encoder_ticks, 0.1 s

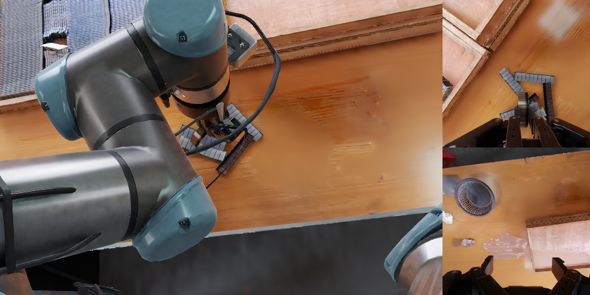R joints 46 -127 112 -96 -70 -41, 374 -361 412, 48 1 -88, -2 100 0, 88. L joints 31 -96 138 -133 -83 -196, 328 96 61, 12 5 -99, -66 -74 -12, 17. Camera 7 5 713, 39 10 -91, 4 -100 -9
2571,600,3317,960,1247,1578,88,2404,959,3617,531,1109,-184,17

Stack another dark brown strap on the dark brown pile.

2571,600,3317,960,1247,1578,88,2487,894,3665,554,1077,73,6
